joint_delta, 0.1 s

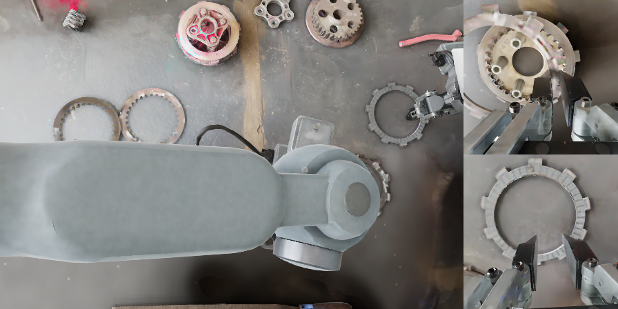R joints 8 72 -118 40 116 -35 -14, 528 -290 37, 0 0 -100, 43 -90 0, 25. L joints 19 -79 64 -76 -131 14 -68, 308 -57 54, -2 -1 -100, 0 -100 1, 9. Camera 280 52 699, 15 -6 -99, 23 -97 10

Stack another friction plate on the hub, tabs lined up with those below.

R493512466462536502479500 L500484507512504510502491
